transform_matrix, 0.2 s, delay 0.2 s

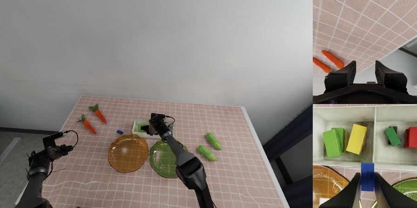R 465 -3 102, 32 13 -94, 6 -99 -12, 18. L 281 468 142, 50 28 -82, -50 86 -1, 36. Camera -41 -44 903, 68 3 -73, 7 -100 3
right matrix: 0.944 0.058 0.324 0.465 0.016 -0.991 0.131 -0.003 0.329 -0.118 -0.937 0.102; gripper: 0.018
left matrix: -0.707 -0.503 0.497 0.281 -0.417 0.864 0.282 0.468 -0.572 -0.008 -0.820 0.142; gripper: 0.036

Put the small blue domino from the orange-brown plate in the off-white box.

right matrix: 0.909 0.211 0.361 0.524 0.148 -0.970 0.195 -0.044 0.391 -0.124 -0.912 0.103; gripper: 0.005
left matrix: -0.708 -0.503 0.496 0.281 -0.416 0.864 0.283 0.468 -0.571 -0.006 -0.821 0.142
